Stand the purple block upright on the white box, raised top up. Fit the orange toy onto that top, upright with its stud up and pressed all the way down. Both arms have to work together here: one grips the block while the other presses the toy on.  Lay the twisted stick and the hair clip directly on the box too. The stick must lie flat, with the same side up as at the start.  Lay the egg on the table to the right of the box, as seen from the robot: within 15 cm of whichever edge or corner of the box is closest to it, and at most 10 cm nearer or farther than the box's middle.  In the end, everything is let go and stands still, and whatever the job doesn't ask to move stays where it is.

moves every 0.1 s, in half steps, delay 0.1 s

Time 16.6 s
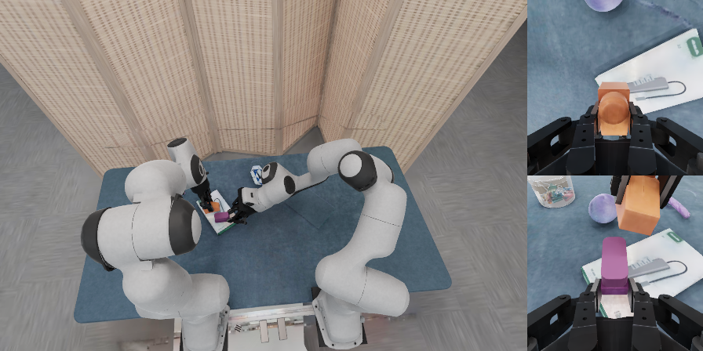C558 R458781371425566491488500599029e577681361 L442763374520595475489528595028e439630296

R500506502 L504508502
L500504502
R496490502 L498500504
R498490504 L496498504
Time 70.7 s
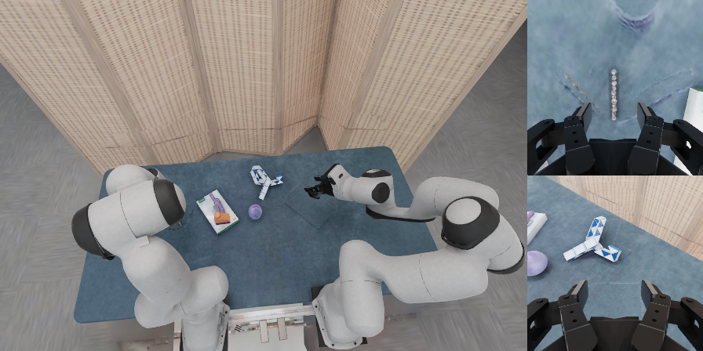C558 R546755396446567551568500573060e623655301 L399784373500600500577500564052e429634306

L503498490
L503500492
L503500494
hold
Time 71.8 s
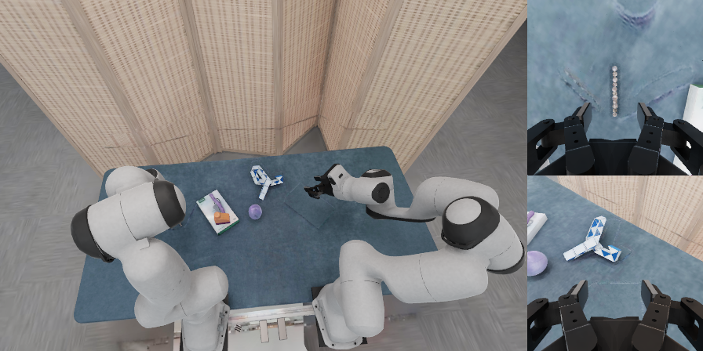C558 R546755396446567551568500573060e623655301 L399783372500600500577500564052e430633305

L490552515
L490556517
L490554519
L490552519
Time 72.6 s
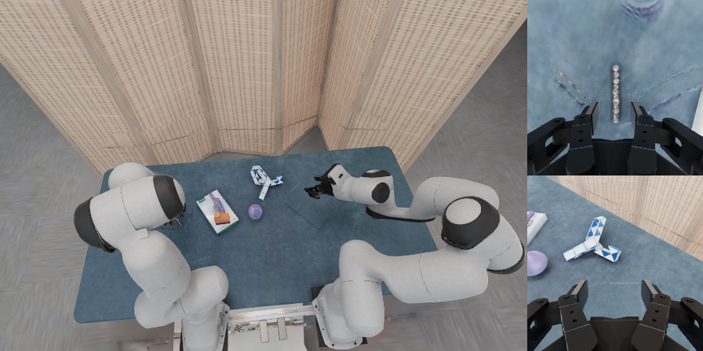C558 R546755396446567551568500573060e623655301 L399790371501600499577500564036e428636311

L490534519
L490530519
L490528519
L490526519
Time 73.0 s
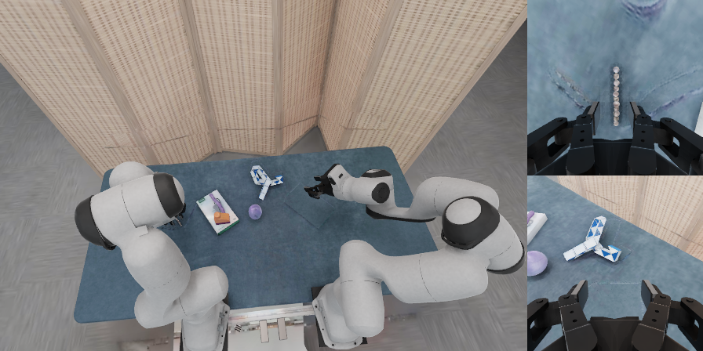C558 R546755396446567551568500573060e623655301 L399791372501600499577500564034e427637313

L492528519
L492528515
L497524508
L500518504
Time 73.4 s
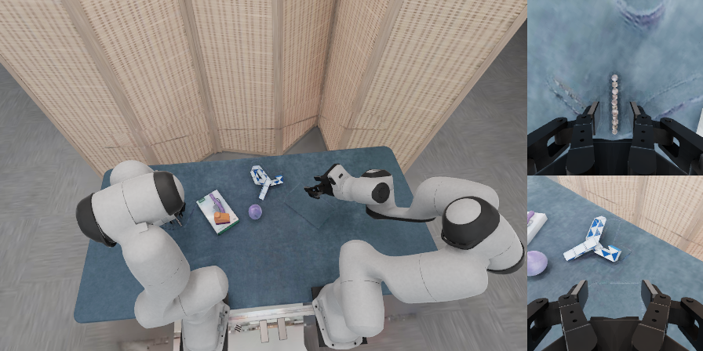C558 R546755396446567551568500573060e623655301 L398793374500600500577500564034e426638315

L502508500
hold
L500500500
hold
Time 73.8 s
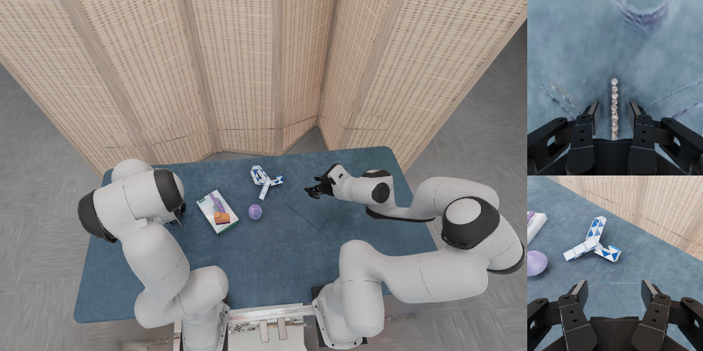C558 R546755396446567551568500573060e623655301 L397795374500600499577500564034e425639317

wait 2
L500498500500500500466
L500498500500500500466
L500498500500500500467
L502500496500500500482
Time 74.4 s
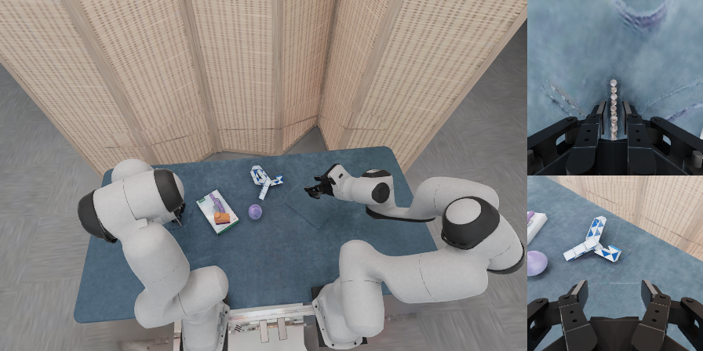C558 R546755396446567551568500573060e623655301 L397795375500600500577500564013e425639317

L501500494498500500494
L501498494498500500494
L504474496498500500494
L508448497
L528434503498502500494
L547420509
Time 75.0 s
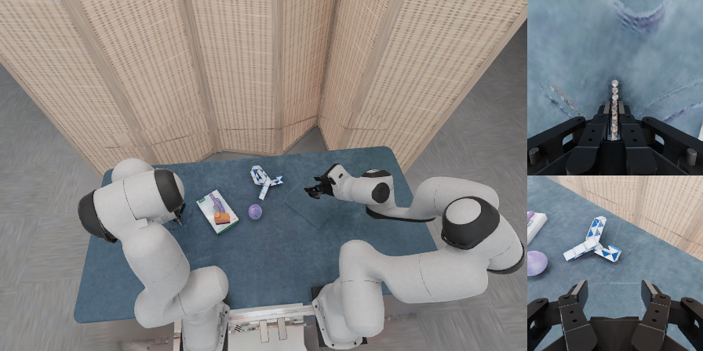C558 R546755396446567551568500573060e623655301 L398794375500600499577500564007e426639317

L571422516500504500494
L585432517
L579448510500504500494
L584462507
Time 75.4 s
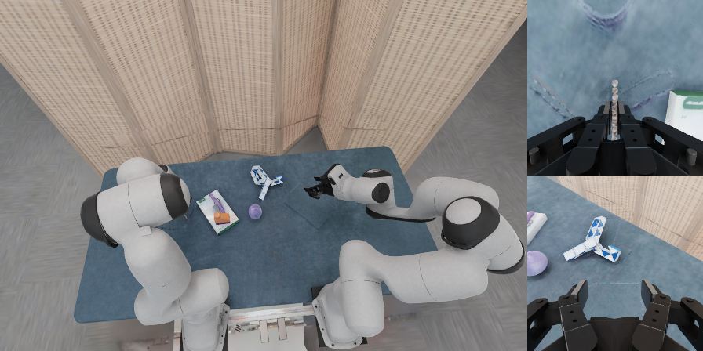C558 R546755396446567551568500573060e623655301 L407787380500600500578500562007e431636313

L584470505500504500494
L582472505
L578476506500504500494
L568478505
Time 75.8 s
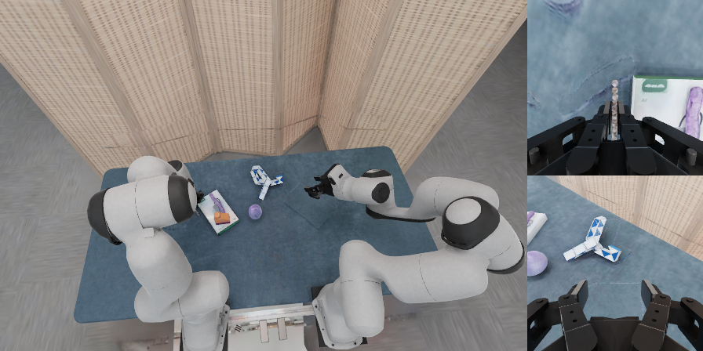C558 R546755396446567551568500573060e623655301 L420786384501600500579500561007e434636313

L556480504500504502494
L538480502
L528486503
L522492502
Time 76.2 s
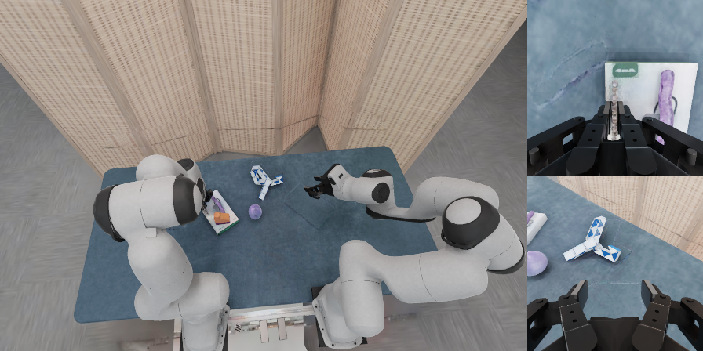C558 R546755396446567551568500573060e623655301 L428786385500600500581500559007e437636313

L520496504
L518498504
L512504503
L508510503
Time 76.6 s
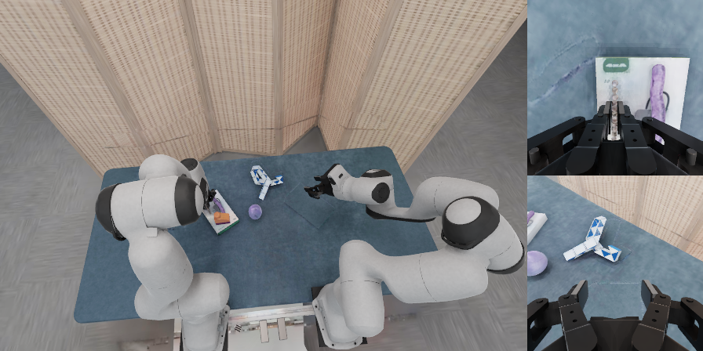C558 R546755396446567551568500573060e623655301 L431787386500600500581500559007e437636314

L502514504
L502514504
L502508504
L500500504
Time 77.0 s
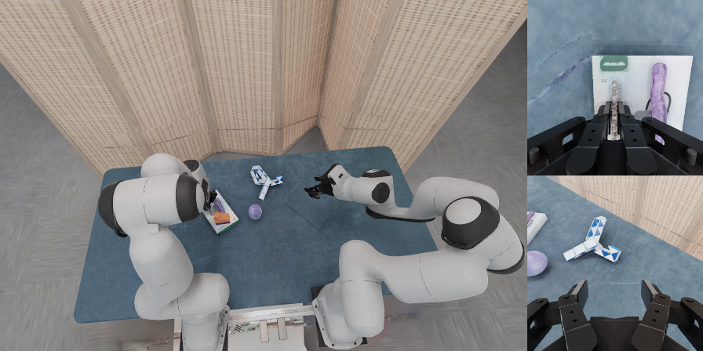C558 R546755396446567551568500573060e623655301 L432789385500600499581500559007e437637316

L500500504
L500500504
L500500504
L500500504
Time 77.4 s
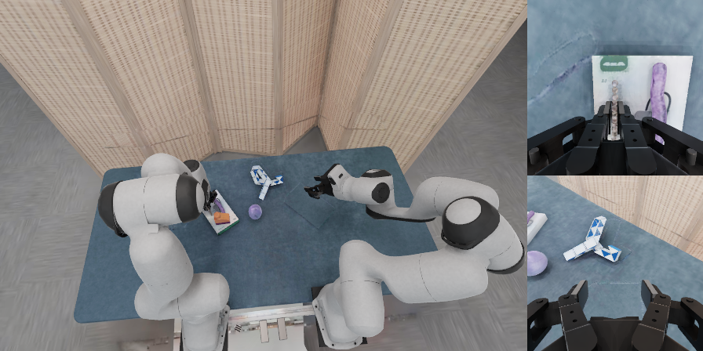C558 R546755396446567551568500573060e623655301 L432789386500600499581500559007e437637316

hold
hold
L500500502500500500517
L500498502500500500517
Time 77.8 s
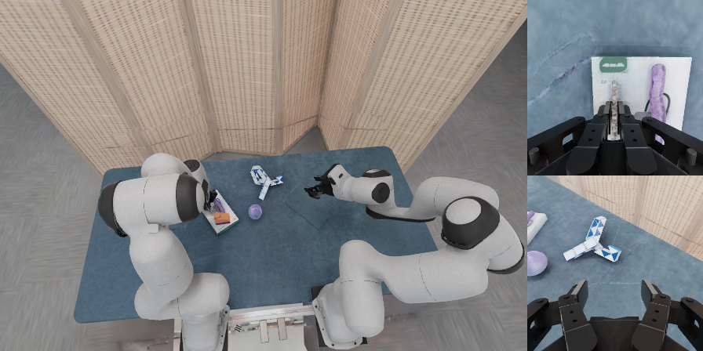C558 R546755396446567551568500573060e623655301 L432789386500600500581500559007e437637316

L500498500500500500517
L500498500498500500507
L500472498
L500446498
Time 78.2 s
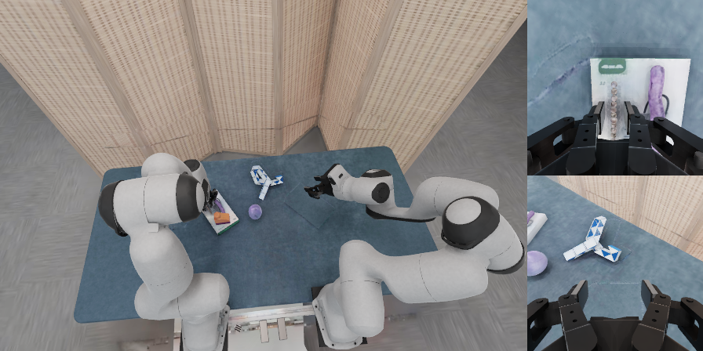C558 R546755396446567551568500573060e623655301 L432789386500600500581500559023e437637316

L501414494
L501386490
L501358486
L504344480
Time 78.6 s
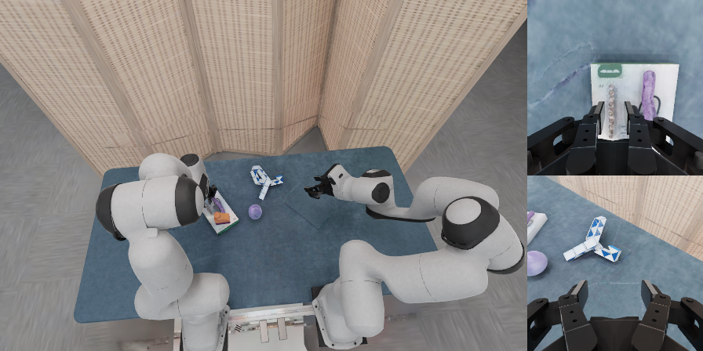C558 R546755396446567551568500573060e623655301 L432782389499600499581501559023e438635312

L505378476
L507418473
L507456471
L507482469
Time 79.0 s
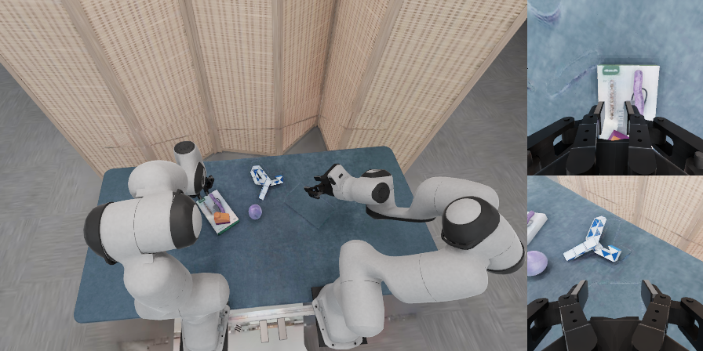C558 R546755396446567551568500573060e623655301 L431767390499600500581501559023e439631299

L508490467
L507488473
L506482483
L505482490
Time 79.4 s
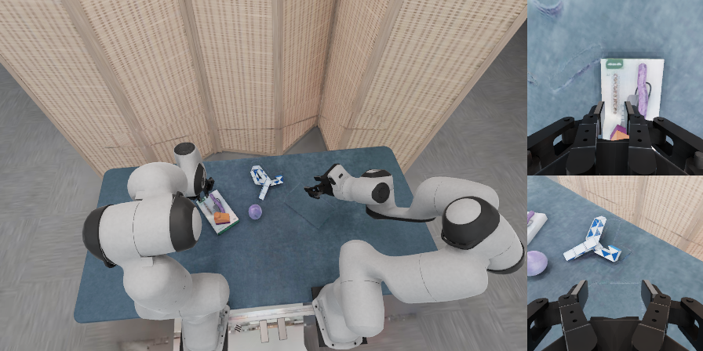C558 R546755396446567551568500573060e623655301 L431767387499600498581502559023e439630297

L504486496
L504494500
hold
L502506502
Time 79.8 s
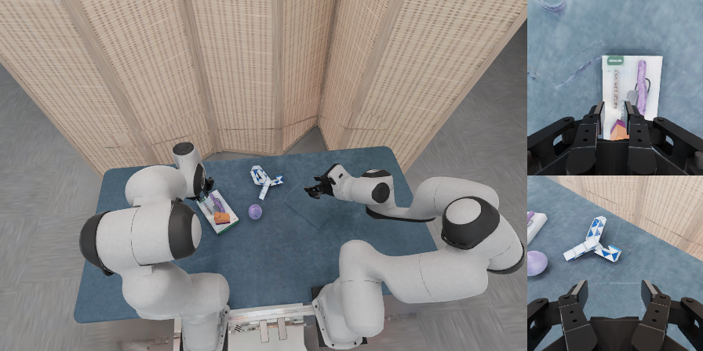C558 R546755396446567551568500573060e623655301 L432764386499600499580501560023e440629294

L500506504
L500506504
L498506504
L498506504
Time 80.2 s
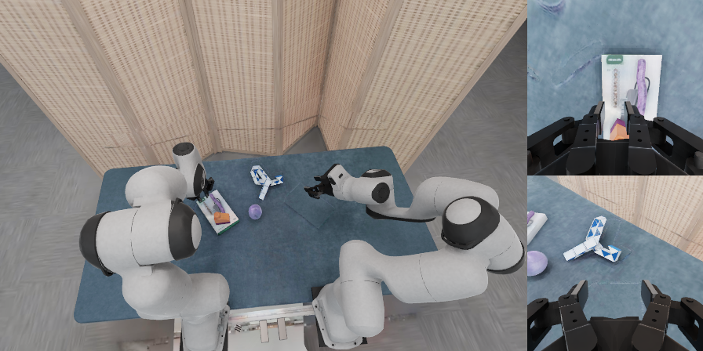C558 R546755396446567551568500573060e623655301 L432764385500600499581501559023e440629294

L498506504
L498506504
L498506504
L498506504
L498506504
L497504506
L497502506
L497500508
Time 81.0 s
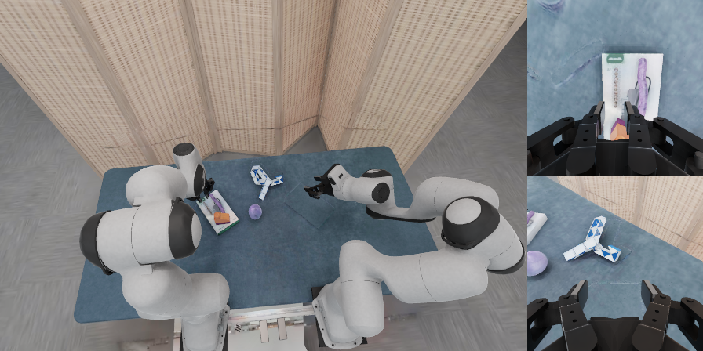C558 R546755396446567551568500573060e623655301 L432765385500600499581501559023e440630294

L497498508
L497498506
L498500504
hold
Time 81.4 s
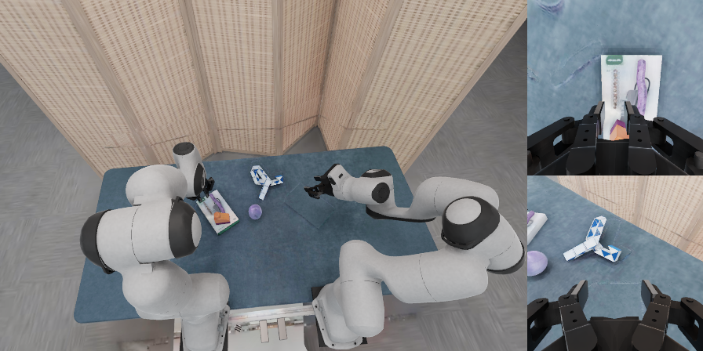C558 R546755396446567551568500573060e623655301 L432765386500600499581501559023e440630295

hold
hold
hold
hold
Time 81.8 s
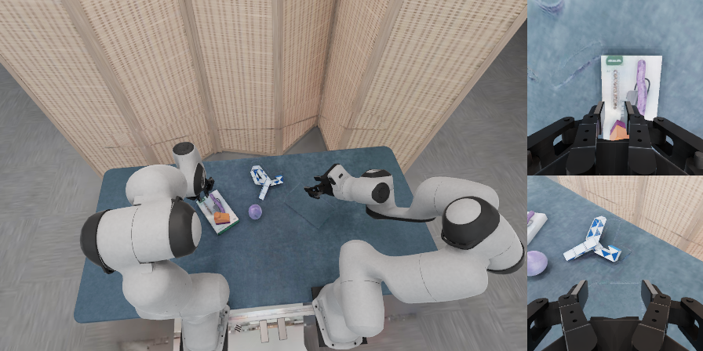C558 R546755396446567551568500573060e623655301 L432765386500600499581501559023e440630295

done
